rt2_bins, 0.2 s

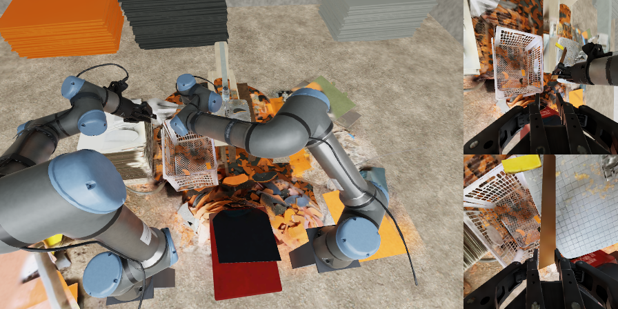R 627 96 16, -2 -5 -100, -44 -89 5, 30. L 576 281 195, 22 -52 -83, 1 -85 53, 31. Camera -74 17 934, 50 -6 -86, -13 -99 0

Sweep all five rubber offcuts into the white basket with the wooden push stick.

0 130 137 127 129 129 126 254 128 128 128 128 128 128 165
